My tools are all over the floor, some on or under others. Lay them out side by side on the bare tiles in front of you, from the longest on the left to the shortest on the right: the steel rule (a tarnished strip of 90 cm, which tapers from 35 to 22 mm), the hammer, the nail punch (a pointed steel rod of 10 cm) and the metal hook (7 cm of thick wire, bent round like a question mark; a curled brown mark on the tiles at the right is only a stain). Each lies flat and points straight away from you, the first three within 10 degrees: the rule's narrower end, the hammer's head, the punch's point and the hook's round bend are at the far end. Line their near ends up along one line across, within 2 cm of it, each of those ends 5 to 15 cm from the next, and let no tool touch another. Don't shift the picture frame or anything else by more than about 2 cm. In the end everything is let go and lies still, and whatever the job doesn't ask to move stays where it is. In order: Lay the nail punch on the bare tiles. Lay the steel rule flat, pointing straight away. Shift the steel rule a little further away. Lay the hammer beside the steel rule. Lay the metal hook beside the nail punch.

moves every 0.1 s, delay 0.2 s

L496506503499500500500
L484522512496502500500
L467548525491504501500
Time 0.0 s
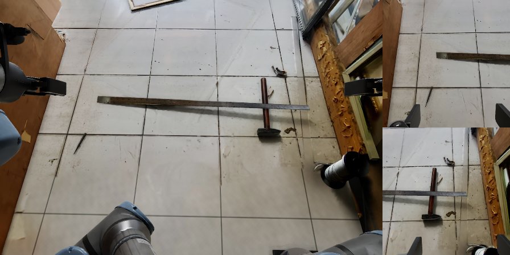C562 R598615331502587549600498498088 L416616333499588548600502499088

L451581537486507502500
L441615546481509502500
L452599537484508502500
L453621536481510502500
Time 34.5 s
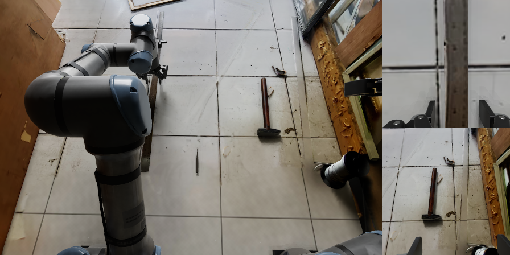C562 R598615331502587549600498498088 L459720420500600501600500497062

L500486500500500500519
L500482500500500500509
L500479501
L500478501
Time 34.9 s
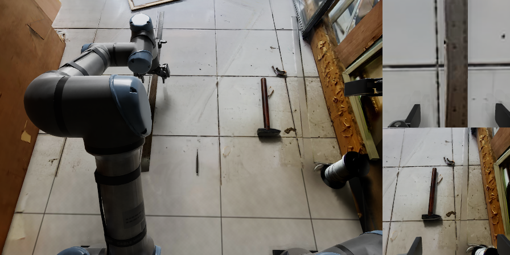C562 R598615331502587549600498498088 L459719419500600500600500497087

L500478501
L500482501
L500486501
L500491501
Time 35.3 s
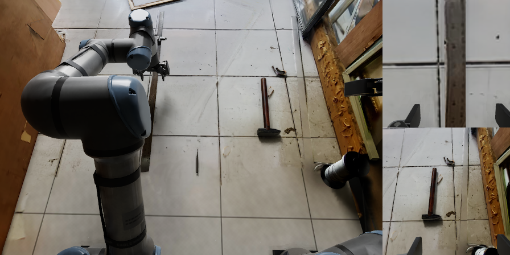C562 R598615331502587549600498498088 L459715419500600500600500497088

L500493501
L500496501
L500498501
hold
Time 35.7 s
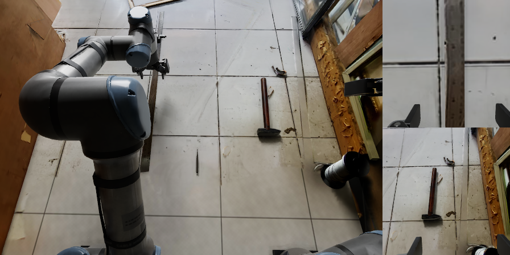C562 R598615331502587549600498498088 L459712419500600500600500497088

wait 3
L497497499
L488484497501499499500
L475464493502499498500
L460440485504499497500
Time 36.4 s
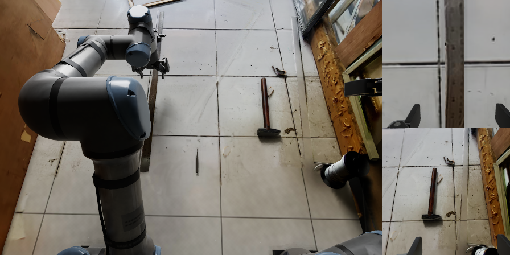C562 R598615331502587549600498498088 L458711420500600501600500497088

L445416476506499496500
L433396464508499495500
L445415468506499496500
L440404457508499496500
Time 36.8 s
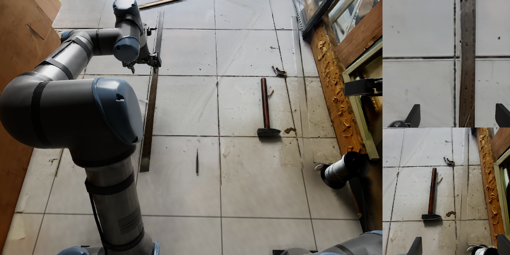C562 R598615331502587549600498498088 L450698417502600504600498498088

L436396444509499496500
L449416452508499497500
L445406437510499497500
L446401422511499498500
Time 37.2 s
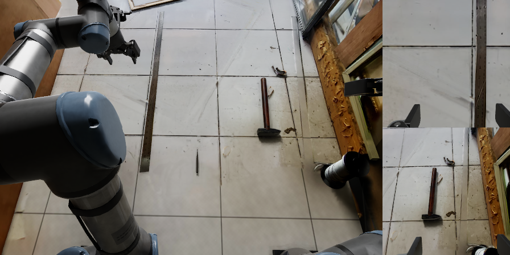C562 R598615331502587549600498498088 L435674408506599511600495498088

L458421434509499498500
L459416420511499499500
L464417409513499500500
L473436426510500500500
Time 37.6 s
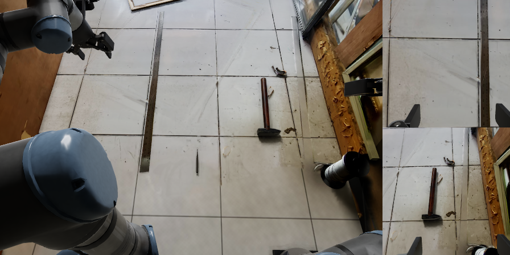C562 R598615331502587549600498498088 L422652392507598519600493499088

L478435415512500501500
L485440410512500502500
L491442402513499504500
L498449400514499505500
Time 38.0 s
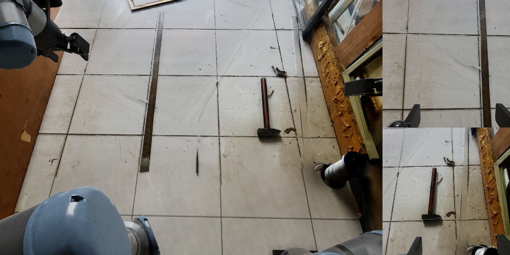C562 R598615331502587549600498498088 L414634373507596529600493498088

L505459406513499506500
L511469417512499506500
L513479431510499506500
L514487446508500505500
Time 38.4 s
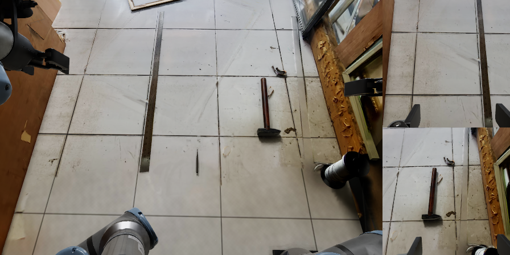C562 R598615331502587549600498498088 L412620349504592540600497498088

L511493462506500503500
L508497476504500502500
L505500486
L503501493
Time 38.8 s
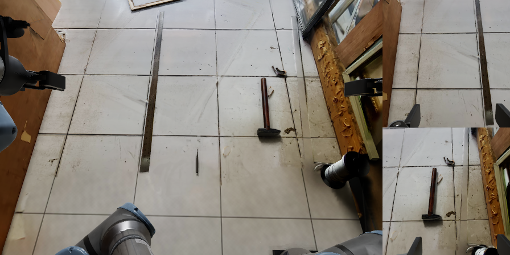C562 R598615331502587549600498498088 L415616335500589546600501499088

L501501496
L501501498
L500502499
hold
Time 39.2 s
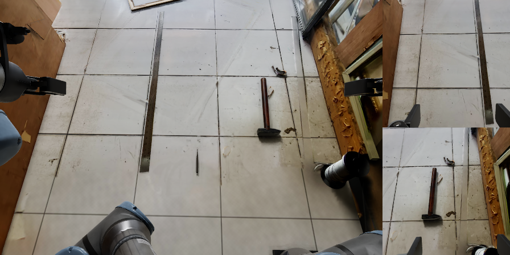C562 R598615331502587549600498498088 L416615333499588548600502499088

hold
hold
hold
hold
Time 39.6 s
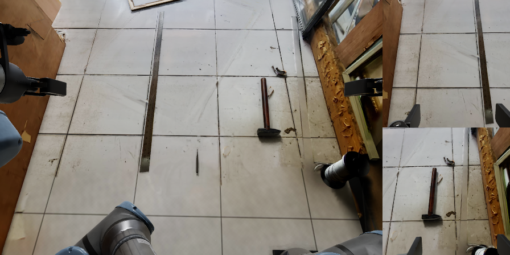C562 R598615331502587549600498498088 L416616333499588548600502499088

hold
R498503504
R493512514497500500500
R486527530494500500500
R478546547490500501500
R470567562486501501500
R465589573483501501500
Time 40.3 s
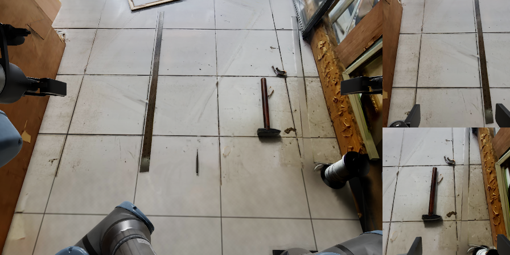C562 R597618334502588547600498498088 L416616333499588548600502499088

R472576559486501501500
R470592561484502501500
R470608560482502501500
R476590547486502501500
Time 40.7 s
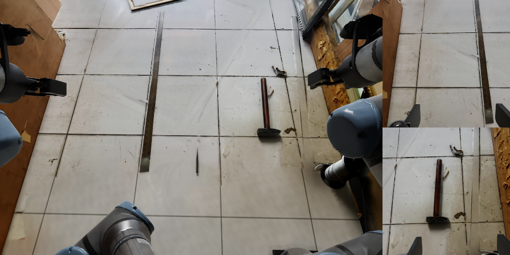C562 R589635350502593536600499498088 L416616333499588548600502499088

R475607546484502501500
R476620541483503501500
R482598531486502501500
R483609526485503501500
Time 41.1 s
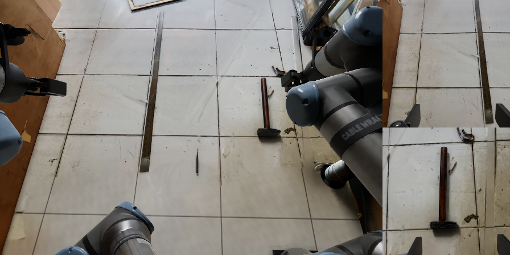C562 R583658363501597524600500497088 L416616333499588548600502499088

R485611520485503501500
R486613514485503501500
R489605509486503501500
R492583504489502501500
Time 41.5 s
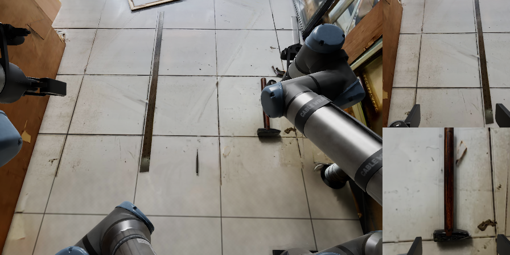C562 R578684370501599511600500495088 L416616333499588548600502499088

R495556502493501500500
R498533500496501500500
R499517500
R500508500
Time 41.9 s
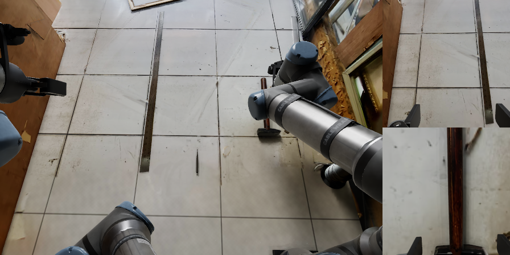C562 R576705372500600502600500493088 L416616333499588548600502499088

R500504500
R500502500
hold
hold
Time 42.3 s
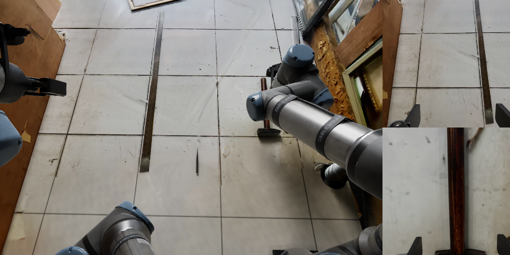C562 R576708372500600500600500492088 L416616333499588548600502499088

hold
hold
R501502504500500500471
R501505508500500500471
R501510508500500500471
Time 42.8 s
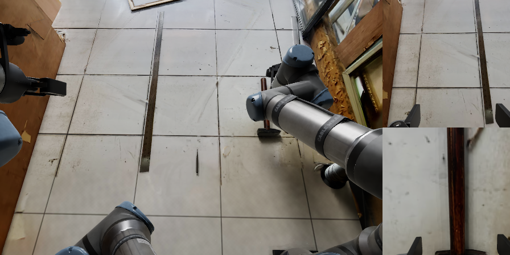C562 R576709372500600500600500492088 L416616333499588548600502499088

R500513507
R500517505500500500481
R500519503
R500519502
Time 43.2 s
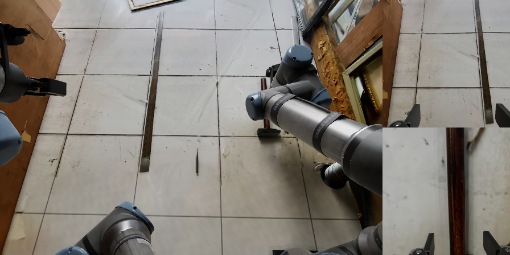C562 R576711373500600500600500492060 L416616333499588548600502499088

R500519500
R500517500
R500515500
R500513500
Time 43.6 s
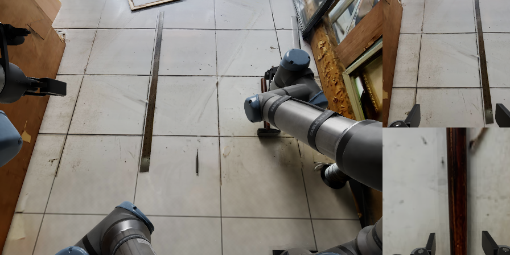C562 R576715374500600500600500492058 L416616333499588548600502499088

R500510500
R500508500
R500506500
R500504500500500500460
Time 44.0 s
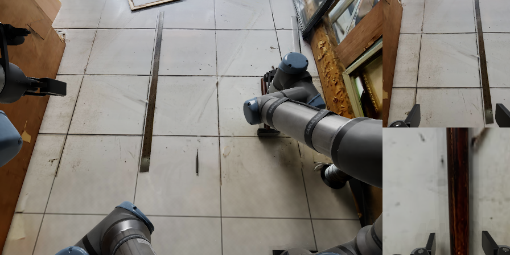C562 R576718374500600500600500492058 L416616333499588548600502499088

R500503500500500500460
R500501500500500500460
hold
R500500500500500500460
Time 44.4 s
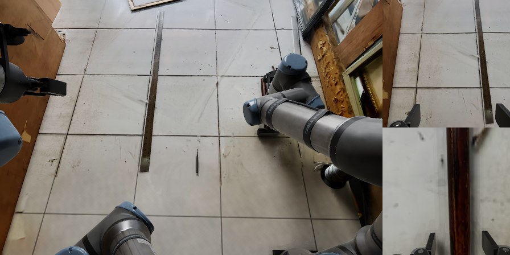C562 R576720374500600500600500492053 L416616333499588548600502499088

R500500500500500500468
R500500500500500500476
R500500500500500500476
R500500500500500500476
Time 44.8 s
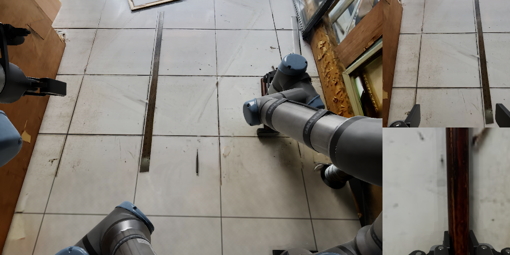C562 R576720374500600500600500492025 L416616333499588548600502499088

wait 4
R500497500
R500494500
R500489500
R500485500
R500481501
R500479501
R500479501500491500490
